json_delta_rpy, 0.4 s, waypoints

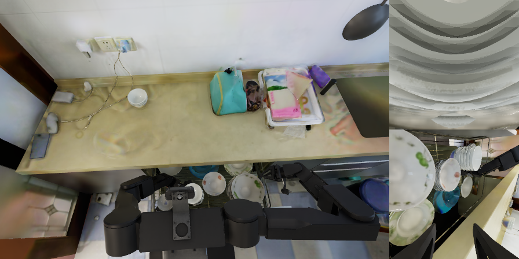R 215 -413 3, 4 78 -62, 4 62 78, 45. L 187 -34 -275, -52 -84 -14, -85 53 -3, 92. Camera -11 -49 1021, 46 -2 -89, -7 -100 -1

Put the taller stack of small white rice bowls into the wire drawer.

{"right": {"position": {"x": -0.2, "y": -0.2, "z": 0.0}, "rotation": {"roll": -0.1, "pitch": 0.0, "yaw": 0.0}, "grip": 0.46}, "left": {"position": {"x": -32.8, "y": -9.5, "z": -21.5}, "rotation": {"roll": 2.2, "pitch": 0.7, "yaw": -1.7}, "grip": 0.52}}
